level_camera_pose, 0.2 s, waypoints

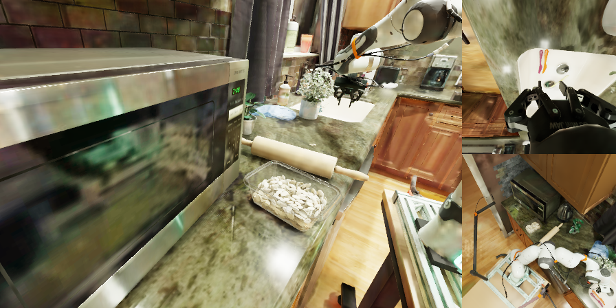R 625 279 1178, 17 95 27, -84 0 54, 50. Camera 567, 3 46 89, 100 -7 0
R656570545517595527416500554050

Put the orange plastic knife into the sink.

done
